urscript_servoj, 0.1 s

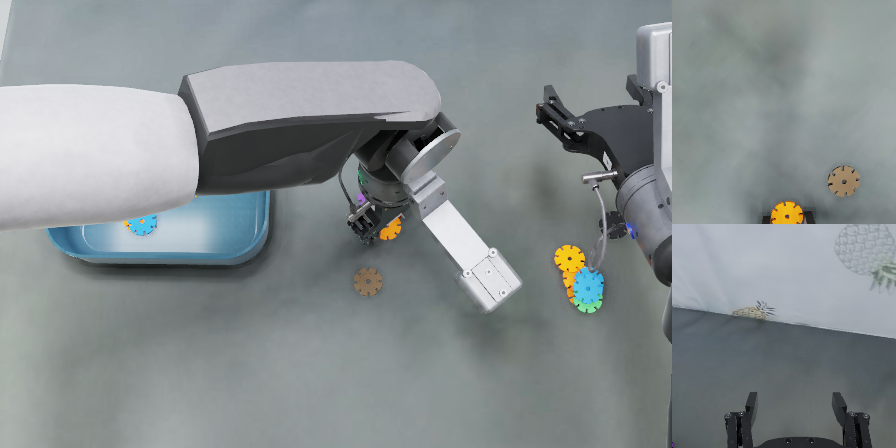R joints -8 11 2 -126 10 61 5, 469 -208 176, 82 14 -56, 16 -99 -1, 70. L joints -83 7 118 -77 -12 20 -59, 385 -24 20, 0 0 -100, -67 75 0, 32. Camera 147 -3 864, 27 4 -96, 4 -100 -3
servoj([-0.1443, 0.1998, 0.0298, -2.2065, 0.1723, 1.0595, 0.0800]) # right
rq_move(0) # right
servoj([-1.4545, 0.1201, 2.0518, -1.3496, -0.2081, 0.3525, -1.0354]) # left
rq_move(138) # left

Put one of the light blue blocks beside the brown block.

servoj([-1.4822, 0.1351, 2.0452, -1.3798, -0.2102, 0.3451, -1.0527]) # left
rq_move(106) # left
